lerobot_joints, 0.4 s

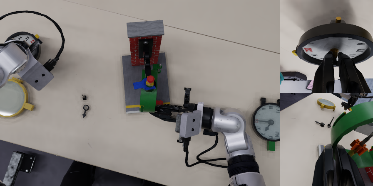R joints -38 -38 36 31 29 -41 68, 264 -41 79, -1 98 -22, 91 9 40, 5. L joints -64 70 -58 19 36 -15 -64, 354 302 68, 34 29 -90, -79 60 -10, 8. Camera 142 -30 848, 20 4 -98, 18 -98 0
{"right_j1.pos": -38.2, "right_j2.pos": -38.3, "right_j3.pos": 36.3, "right_j4.pos": 30.5, "right_j5.pos": 29.4, "right_j6.pos": -41.0, "right_j7.pos": 68.0, "right_grip.pos": 6, "left_j1.pos": -64.1, "left_j2.pos": 69.9, "left_j3.pos": -58.4, "left_j4.pos": 19.1, "left_j5.pos": 35.8, "left_j6.pos": -14.5, "left_j7.pos": -64.3, "left_grip.pos": 10}

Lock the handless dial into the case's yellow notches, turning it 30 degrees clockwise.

{"right_j1.pos": -38.2, "right_j2.pos": -38.3, "right_j3.pos": 36.3, "right_j4.pos": 30.5, "right_j5.pos": 29.4, "right_j6.pos": -41.0, "right_j7.pos": 68.0, "right_grip.pos": 0, "left_j1.pos": -46.7, "left_j2.pos": 83.7, "left_j3.pos": -43.5, "left_j4.pos": -8.7, "left_j5.pos": 9.0, "left_j6.pos": -7.3, "left_j7.pos": -45.7, "left_grip.pos": 0}
